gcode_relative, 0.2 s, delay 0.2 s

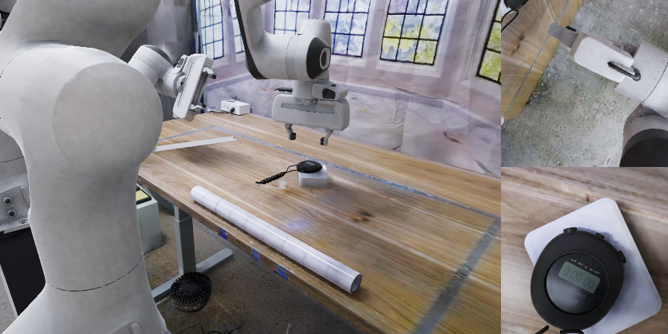R 610 -108 130, -1 -2 -100, 25 -97 2, 76. L 505 180 228, 0 -100 0, 47 0 88, 78. Camera -106 -632 418, 64 66 -39, 72 -69 0

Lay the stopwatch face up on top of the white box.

T1 G91 G1 X0.0 Y0.0 Z0.0 A0.0 B-0.4 C0.0 S78.0
T2 G91 G1 X0.0 Y0.0 Z0.0 A0.0 B0.0 C0.0 S78.0
